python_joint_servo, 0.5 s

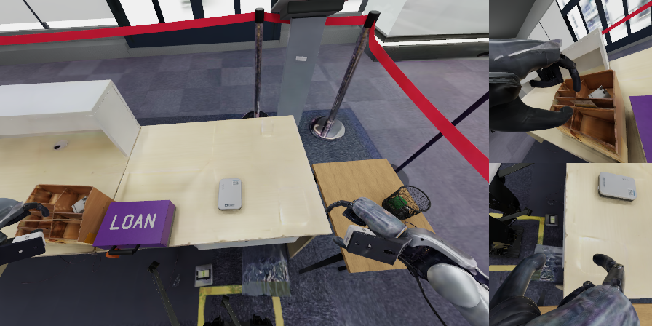R joints -5 -44 23 -100 17 10 -8, 359 -247 171, 12 58 -80, 98 4 17, 60, tips 73 74 133, 63 152 132, 38 110 68, 21 117 74, -1 120 70. L joints -6 57 -9 -79 -39 -8 -22, 393 519 172, 24 -3 -97, -97 7 -24, 31, tips 54 -102 134, 42 -145 136, 17 -116 74, -1 -125 83, -22 -128 77. Camera 227 -33 638, 58 1 -82, -3 -100 -3
right.servo_j([-0.092, -0.770, 0.401, -1.738, 0.300, 0.173, -0.145])
right.gripper.move(0.060)
right.move_thumb(0.073, 0.074, 0.133)
right.move_index(0.063, 0.152, 0.132)
right.move_middle(0.038, 0.110, 0.068)
right.move_ring(0.021, 0.117, 0.074)
right.move_little(-0.001, 0.120, 0.070)
left.servo_j([-0.098, 0.994, -0.160, -1.373, -0.684, -0.141, -0.381])
left.gripper.move(0.031)
left.move_thumb(0.054, -0.102, 0.134)
left.move_index(0.042, -0.145, 0.136)
left.move_middle(0.017, -0.116, 0.074)
left.move_ring(-0.001, -0.125, 0.083)
left.move_little(-0.022, -0.128, 0.077)

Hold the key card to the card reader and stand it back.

right.gripper.move(0.064)
right.move_thumb(0.073, 0.075, 0.133)
right.move_index(0.062, 0.152, 0.132)
left.servo_j([-0.169, 1.008, -0.236, -1.309, -0.679, -0.115, -0.399])
left.gripper.move(0.030)
left.move_index(0.042, -0.144, 0.136)
